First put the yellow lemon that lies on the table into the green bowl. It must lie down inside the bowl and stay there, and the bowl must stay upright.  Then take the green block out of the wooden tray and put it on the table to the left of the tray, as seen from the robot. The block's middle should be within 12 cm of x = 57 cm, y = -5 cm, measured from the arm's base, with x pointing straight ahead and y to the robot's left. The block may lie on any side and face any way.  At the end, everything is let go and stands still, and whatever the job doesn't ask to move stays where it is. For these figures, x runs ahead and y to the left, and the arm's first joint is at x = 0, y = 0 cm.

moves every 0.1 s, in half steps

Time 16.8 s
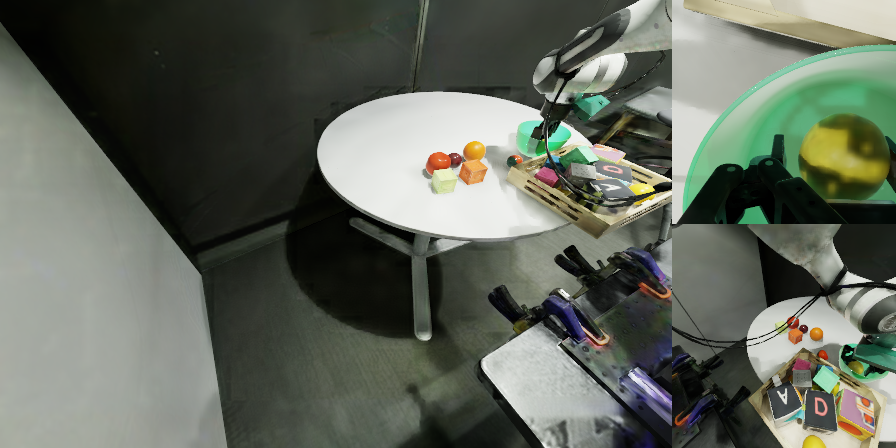C546 R666641455500600500419500441068e644523350

R496502502
R494500501
R496500500
hold
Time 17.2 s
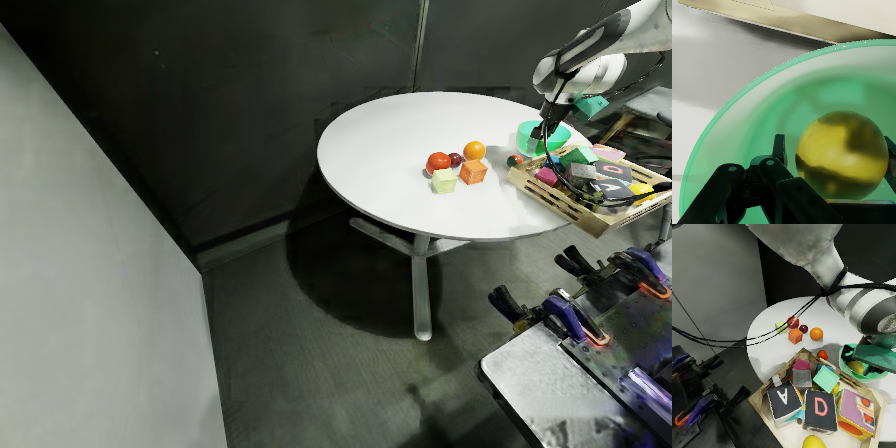C546 R665642456499600500419499441067e644523350

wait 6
R501478497
R501458497
R501420497
R502384495
R502354480
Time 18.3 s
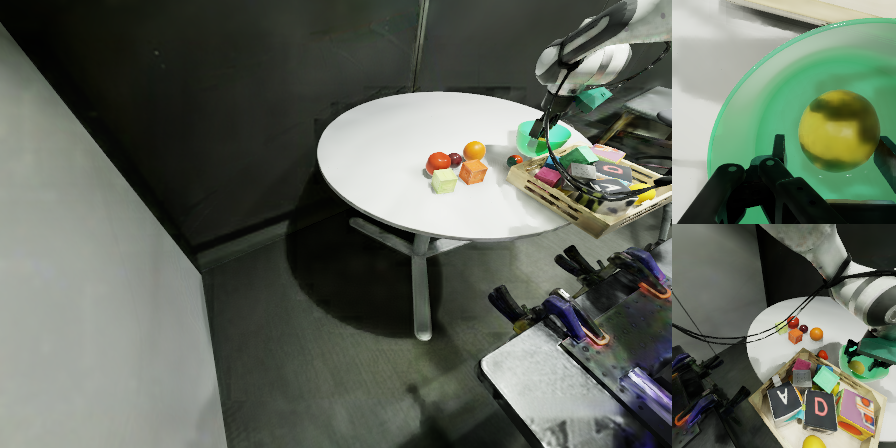C546 R665633459499600503419501441067e644519349

R504338463494500501500
R508340429491504508500
R514350400490508517500
R517386379490510522500
